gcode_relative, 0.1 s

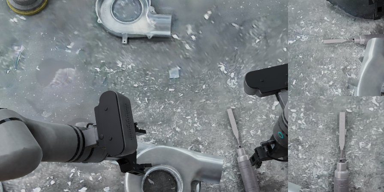R 190 -229 121, -19 -2 -98, 3 -100 2, 56. L 261 31 161, -1 -55 -84, -100 5 -2, 63. Camera 124 55 948, 29 -6 -95, -22 -98 0

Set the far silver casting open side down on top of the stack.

T1 G91 G1 X0.0 Y0.0 Z0.0 A0.0 B0.0 C0.0 S56.0
T2 G91 G1 X1.2 Y1.0 Z2.1 A0.0 B0.0 C0.0 S63.8
